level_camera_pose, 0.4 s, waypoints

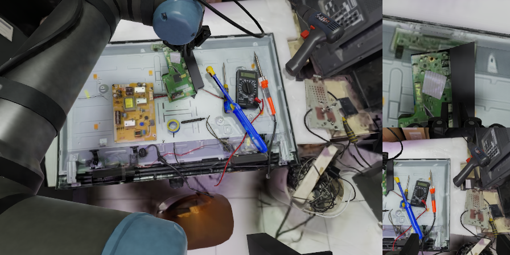R 378 239 99, -5 87 49, 99 0 10, 87. L 14 590 372, -1 100 -3, 97 1 25, 14. Camera 708, 5 97 23, 100 -5 0
R594560275495587549599500510087 L503647343499600497597501525014

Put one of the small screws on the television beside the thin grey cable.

L503647343499600498597501525014
